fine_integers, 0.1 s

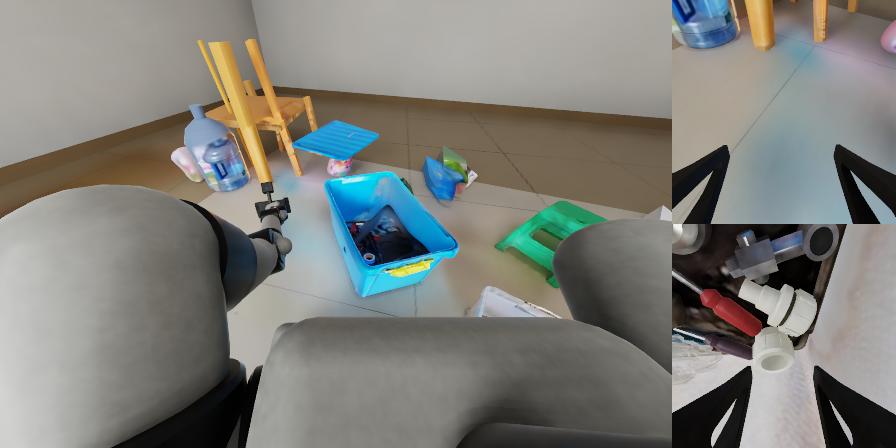R 158 -613 70, -5 -35 -94, 84 -51 15, 52. L 718 346 206, 85 24 -47, 27 -96 0, 89. Base. Camera 63 59 751, 70 1 -71, 1 -100 -1
15805,-61318,7004,24885,13556,-3054,5184,71840,34589,20572,-25495,-3572,-15383,8935,0,0,0

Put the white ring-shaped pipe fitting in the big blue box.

15577,-61582,5492,24913,13590,-3057,5268,71849,34584,20593,-25495,-3570,-15383,8935,0,0,2
